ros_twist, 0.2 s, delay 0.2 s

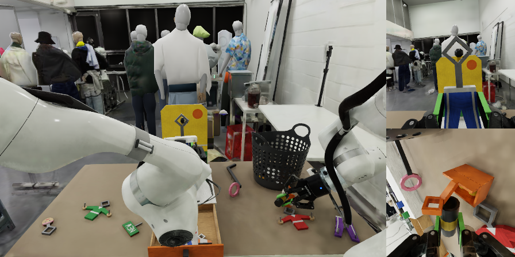R 437 -331 53, 26 74 -62, -42 -48 -77, 27. L 387 31 310, 98 4 21, 4 -100 0, 49. Camera -309 -14 611, 94 1 -34, 1 -100 -2

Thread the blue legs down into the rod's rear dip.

right_twist: {linear: {x: -0.025, y: 0.030, z: 0.016}, angular: {x: -0.78, y: -0.78, z: 0.02}}
right_gripper: {position: 0.000}
left_twist: {linear: {x: 0.065, y: 0.003, z: -0.040}, angular: {x: 0.00, y: 0.00, z: 0.00}}
left_gripper: {position: 0.009}
